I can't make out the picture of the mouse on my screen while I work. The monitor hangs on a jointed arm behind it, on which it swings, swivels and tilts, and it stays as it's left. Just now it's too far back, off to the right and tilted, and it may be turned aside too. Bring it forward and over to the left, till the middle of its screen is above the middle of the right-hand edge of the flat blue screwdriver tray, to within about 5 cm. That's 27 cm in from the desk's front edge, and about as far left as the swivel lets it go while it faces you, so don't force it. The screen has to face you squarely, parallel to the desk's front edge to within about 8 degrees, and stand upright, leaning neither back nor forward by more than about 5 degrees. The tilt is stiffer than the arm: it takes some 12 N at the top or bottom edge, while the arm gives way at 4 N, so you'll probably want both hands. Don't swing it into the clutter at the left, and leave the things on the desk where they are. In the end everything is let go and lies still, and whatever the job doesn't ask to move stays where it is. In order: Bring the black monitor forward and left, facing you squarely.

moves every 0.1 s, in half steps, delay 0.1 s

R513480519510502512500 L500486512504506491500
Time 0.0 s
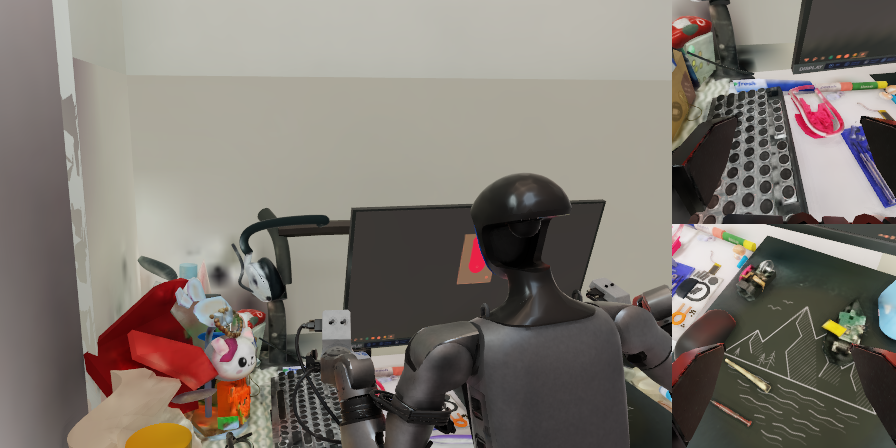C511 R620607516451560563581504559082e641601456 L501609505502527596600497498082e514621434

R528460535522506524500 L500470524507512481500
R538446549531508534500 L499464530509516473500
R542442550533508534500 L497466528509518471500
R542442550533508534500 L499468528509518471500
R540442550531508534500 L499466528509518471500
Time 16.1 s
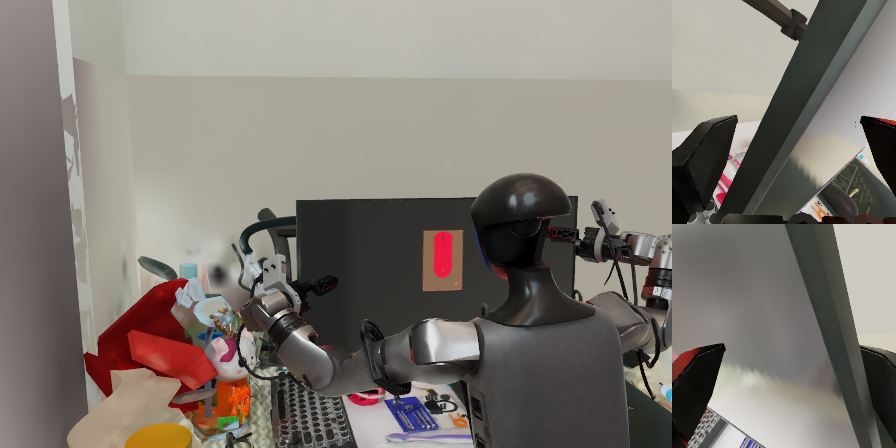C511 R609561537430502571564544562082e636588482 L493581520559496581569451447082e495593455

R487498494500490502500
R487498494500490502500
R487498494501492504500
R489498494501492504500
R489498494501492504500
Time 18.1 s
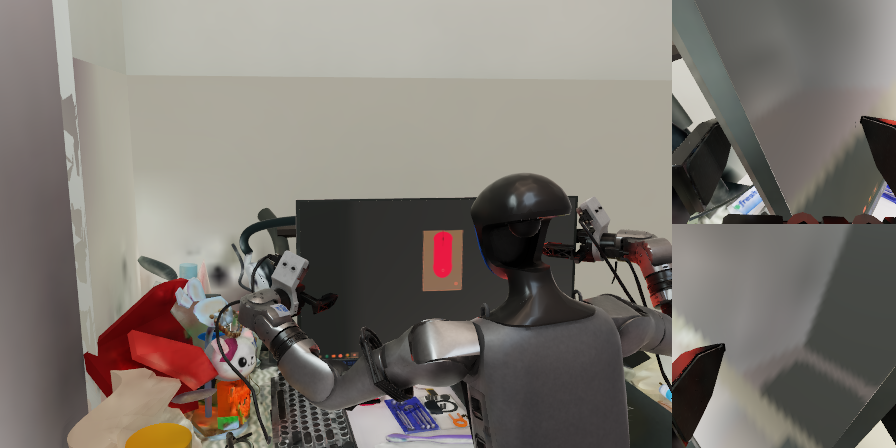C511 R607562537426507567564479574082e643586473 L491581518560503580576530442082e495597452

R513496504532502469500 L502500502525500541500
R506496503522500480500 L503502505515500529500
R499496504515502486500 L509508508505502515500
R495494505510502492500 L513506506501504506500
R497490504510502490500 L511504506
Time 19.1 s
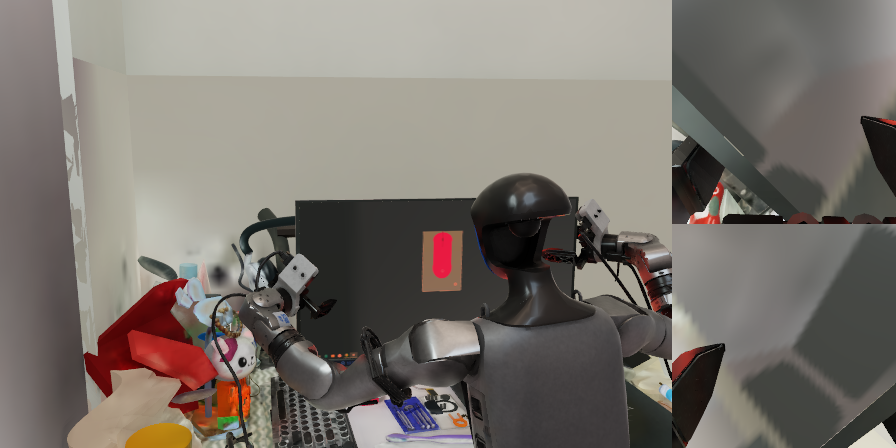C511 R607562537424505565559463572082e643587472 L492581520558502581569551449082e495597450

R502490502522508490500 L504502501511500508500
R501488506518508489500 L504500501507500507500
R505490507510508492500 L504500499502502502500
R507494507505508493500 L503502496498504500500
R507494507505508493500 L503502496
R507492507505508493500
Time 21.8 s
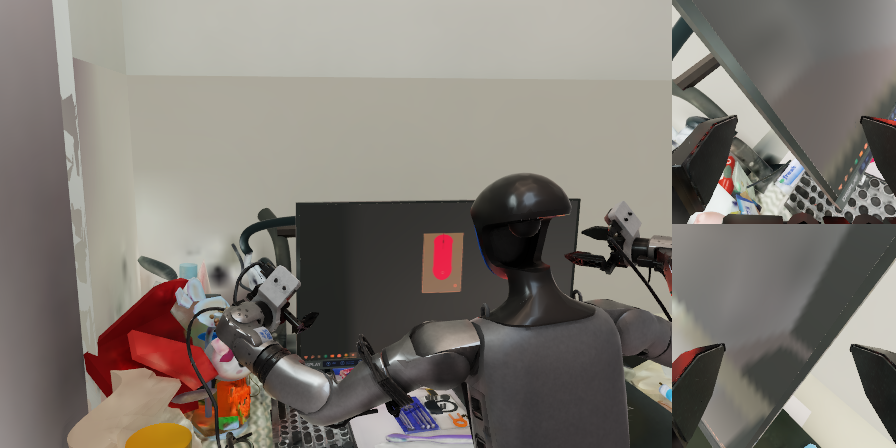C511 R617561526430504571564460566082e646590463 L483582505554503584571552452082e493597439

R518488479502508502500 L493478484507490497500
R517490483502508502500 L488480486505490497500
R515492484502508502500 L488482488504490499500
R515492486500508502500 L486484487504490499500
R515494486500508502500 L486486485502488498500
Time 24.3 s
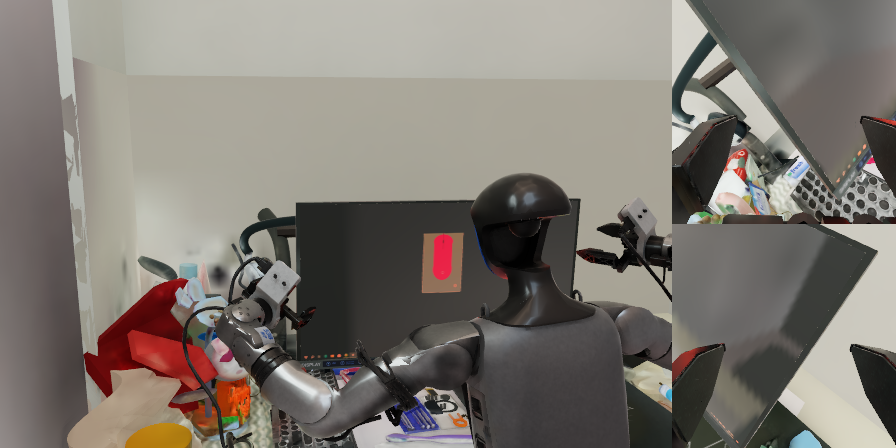C511 R621558520435503576569460561082e646591459 L482578500547500588575552460082e492596431

hold
hold
hold
hold
hold
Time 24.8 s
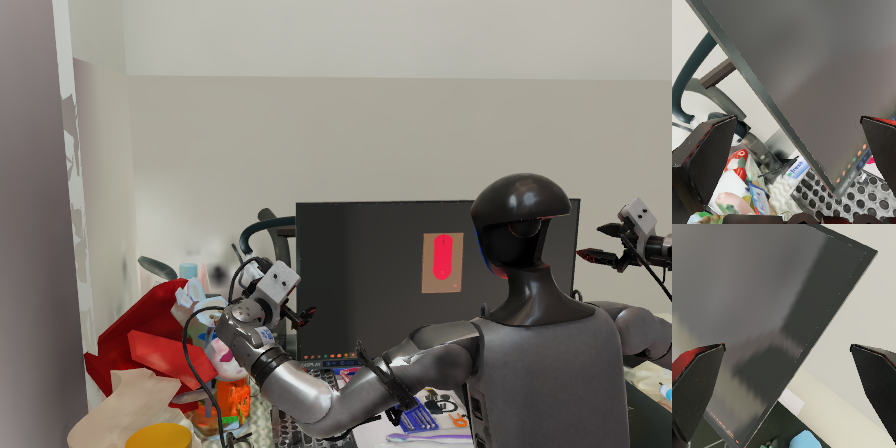C511 R621558520435503576569460561082e646591459 L482578500547500588575552460082e492596431

done
